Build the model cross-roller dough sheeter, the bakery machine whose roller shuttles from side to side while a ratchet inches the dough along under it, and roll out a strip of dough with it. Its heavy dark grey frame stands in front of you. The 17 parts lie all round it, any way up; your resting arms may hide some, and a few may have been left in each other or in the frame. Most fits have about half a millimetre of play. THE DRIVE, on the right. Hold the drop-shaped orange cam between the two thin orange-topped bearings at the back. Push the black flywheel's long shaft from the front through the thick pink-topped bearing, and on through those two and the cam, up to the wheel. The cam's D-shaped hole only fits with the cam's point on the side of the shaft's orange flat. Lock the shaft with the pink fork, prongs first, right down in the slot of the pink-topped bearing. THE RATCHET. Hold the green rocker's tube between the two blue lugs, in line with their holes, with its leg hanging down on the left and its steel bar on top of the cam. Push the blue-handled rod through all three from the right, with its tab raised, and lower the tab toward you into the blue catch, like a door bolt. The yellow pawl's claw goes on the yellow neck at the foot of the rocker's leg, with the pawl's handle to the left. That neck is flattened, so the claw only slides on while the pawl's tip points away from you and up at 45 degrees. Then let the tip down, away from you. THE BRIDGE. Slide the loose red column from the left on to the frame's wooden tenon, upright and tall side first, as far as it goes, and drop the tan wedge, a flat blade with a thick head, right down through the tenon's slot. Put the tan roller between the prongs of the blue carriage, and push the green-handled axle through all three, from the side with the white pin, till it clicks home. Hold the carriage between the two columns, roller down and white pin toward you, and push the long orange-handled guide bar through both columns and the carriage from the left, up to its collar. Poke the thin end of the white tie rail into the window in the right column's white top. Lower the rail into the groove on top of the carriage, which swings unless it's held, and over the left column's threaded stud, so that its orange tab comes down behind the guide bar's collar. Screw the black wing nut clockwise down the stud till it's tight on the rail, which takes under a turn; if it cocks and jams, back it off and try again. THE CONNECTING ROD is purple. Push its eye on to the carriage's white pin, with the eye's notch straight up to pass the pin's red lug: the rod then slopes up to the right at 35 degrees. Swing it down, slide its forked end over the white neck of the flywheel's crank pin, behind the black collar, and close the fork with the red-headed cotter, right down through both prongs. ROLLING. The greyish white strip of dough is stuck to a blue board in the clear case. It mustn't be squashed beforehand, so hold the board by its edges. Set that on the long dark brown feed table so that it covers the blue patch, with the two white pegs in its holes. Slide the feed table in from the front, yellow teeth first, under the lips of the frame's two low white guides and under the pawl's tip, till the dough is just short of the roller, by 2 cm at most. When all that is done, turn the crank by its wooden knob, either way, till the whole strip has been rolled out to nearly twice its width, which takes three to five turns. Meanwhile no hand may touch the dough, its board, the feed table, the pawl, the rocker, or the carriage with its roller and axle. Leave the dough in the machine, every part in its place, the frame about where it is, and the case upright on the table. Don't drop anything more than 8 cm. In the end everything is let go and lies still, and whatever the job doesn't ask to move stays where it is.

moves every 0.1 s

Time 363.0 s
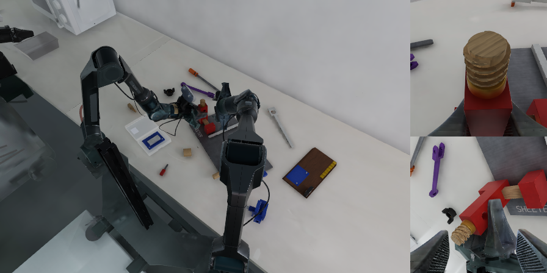C554 R513693419461573555495559419059 L504713431577550539546499411024

L496501507
L496501506
L497501506
L497501505
L497501505
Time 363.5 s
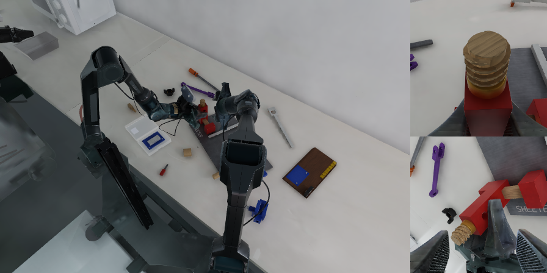C554 R513693419461573555495559419059 L504713431577550539546499411024

L497501505
L497501504
L497500504
L498500504
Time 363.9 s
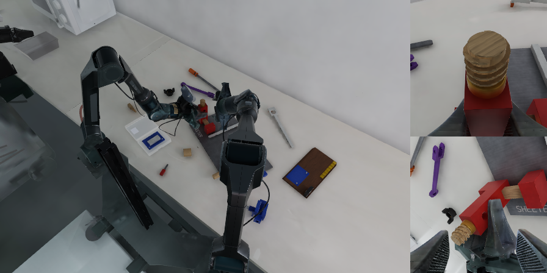C554 R513693419461573555495559419059 L504713431578550539545499411024

L498501504
L498501504
L498501504
L498500503
L498500503
L498500503
L498500503
L498500503
L498500503
L498501503
L500500500
L502500497
L502500497
L502499497500498500490
L502499497
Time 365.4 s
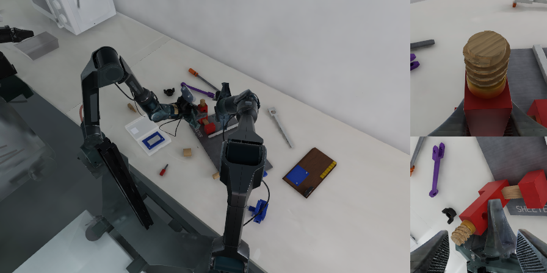C554 R513693419461573555495559419059 L504713432577550541547499412024

L502499497
L502499497
L501499496
L501500496
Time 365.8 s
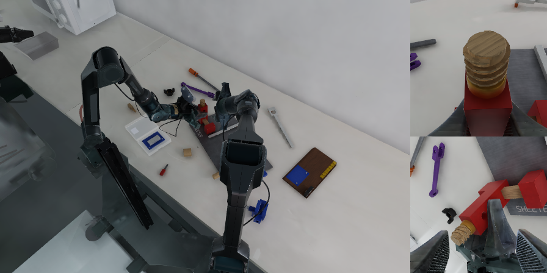C554 R513693419461573555495559419059 L504713432576550541548499412024

L501500497
L503500495
L504500493
L505500490
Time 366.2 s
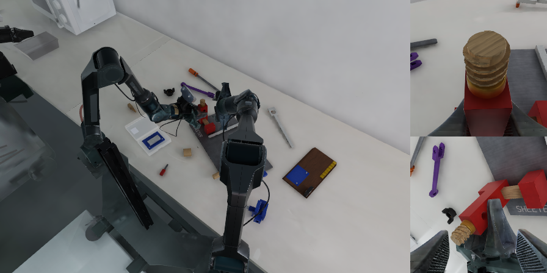C554 R513693419461573555495559419059 L504713432576550542549499413024

L506500488
L508500485500503500490
L507500486500504500490
L507500487499504499490
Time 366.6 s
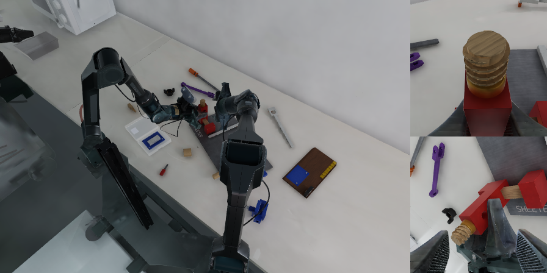C554 R513693419461573555495559419059 L504713432575550544550500413024

L507500487499504499490
L507500487499504499490
L507500487499504499490
L507500487499504499490
L506500488499504499490
L506500488499503499490
L506500489498503499490
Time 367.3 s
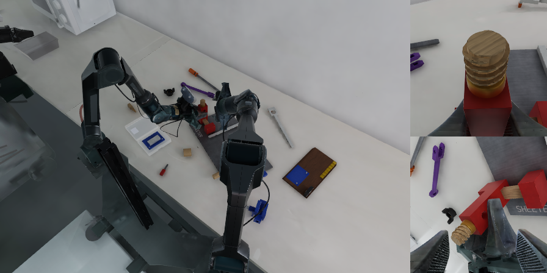C554 R513693419461573555495559419059 L504713432575549544550501414024

L506500489498503499490
L506500489498503499490
L506500489498503499490
L506500489498503499490
L506500489498503499490
L506500489498503499490
L506500489498503499490
L505500489498503499490
L506500489498503499490
L504500492498503499490
L502500495498503499490
L501500497498503499490
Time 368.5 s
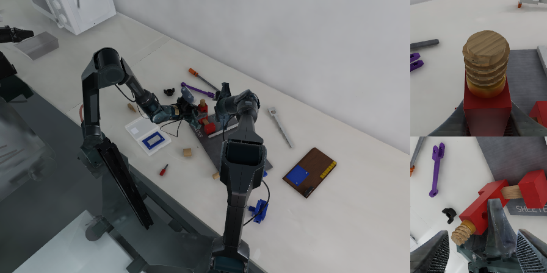C554 R513693419461573555495559419059 L504713432575549544550500413024

L500500499498503499490
L499500501
L498500503
L498501503
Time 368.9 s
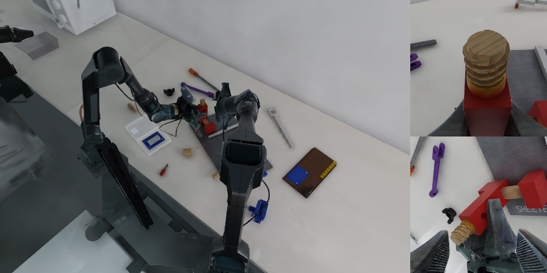C554 R513693419461573555495559419059 L504713432577549541548499412024

L498500503
L498500503
L498501503
L498500503
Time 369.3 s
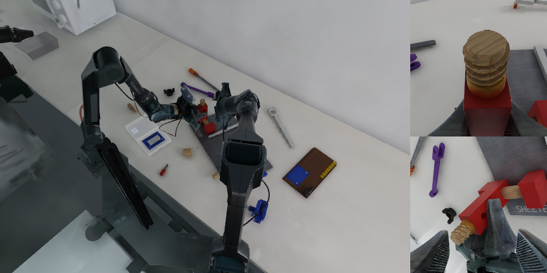C554 R513693419461573555495559419059 L504713432577549541547499412024

L498500503
L498500503
L498500503
L498501502
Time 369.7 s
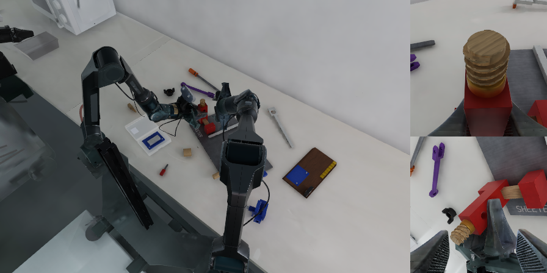C554 R513693419461573555495559419059 L504713432577549540547499412024

hold
L501500498
L503499495500501500490
L502499497
L502500499500499500490
L501499499
L501499498
L501499498
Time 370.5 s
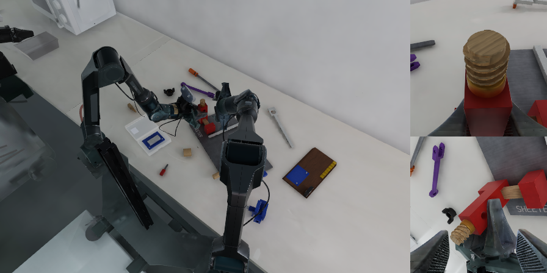C554 R513693419461573555495559419059 L504713432577549540547499412024

L500499498
L500500498
hold
L502500496
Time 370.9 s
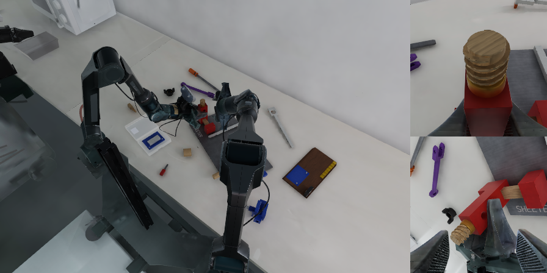C554 R513693419461573555495559419059 L504713432577549541548499412024

L504500493
L504500494
L505500491500502500490
L506499489500503500490
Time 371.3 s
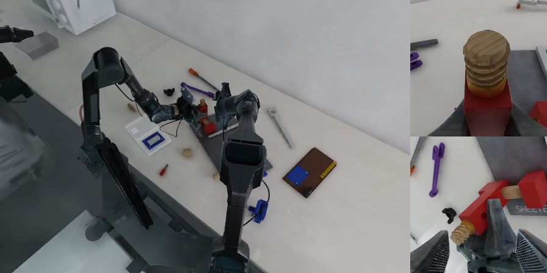C554 R513693419461573555495559419059 L504713432576549543550499413024

L508499487500504500490
L508499486500504500490
L508499486500504500490
L508499486500504499490
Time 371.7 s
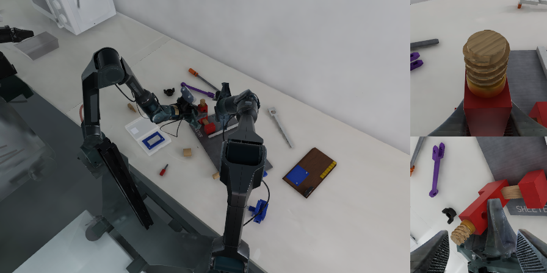C554 R513693419461573555495559419059 L504713432575549543550499414024

L508499486500505499490
L508499486500505499490
L508499486500505499490
L508499486500505499490
L508499486500505499490
L508499486500505499490
L508499486500505499490
L508499486500505499490
L508499486500505499490
L508499486500505499490
L508499486500505499490
L507499489500504499490
L505499491500504499490
L504500493500504499490
L503500495500504499490
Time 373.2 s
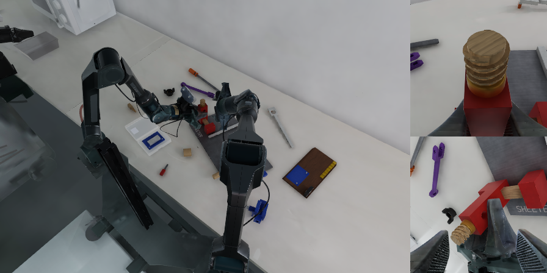C554 R513693419461573555495559419059 L504713432576549543550499413024

L502500497500503499490
L501500499
L499500501
L498500503
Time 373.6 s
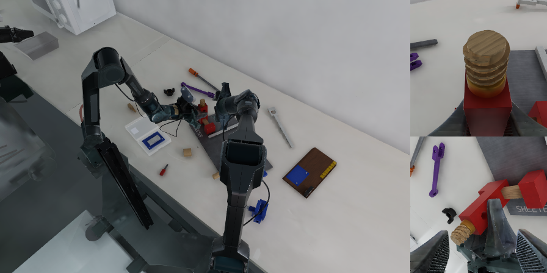C554 R513693419461573555495559419059 L504713432576549542549499413024

L498500503
L498501502
L498500502
L498500502
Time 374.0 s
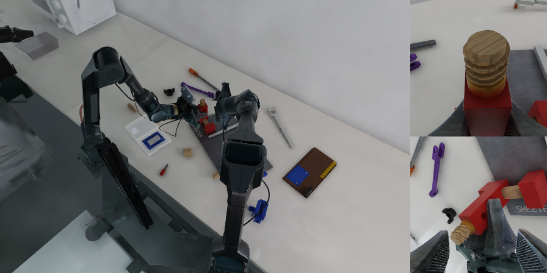C554 R513693419461573555495559419059 L504713432577549541548499412024

L498501502
L498501502
L499500502
hold
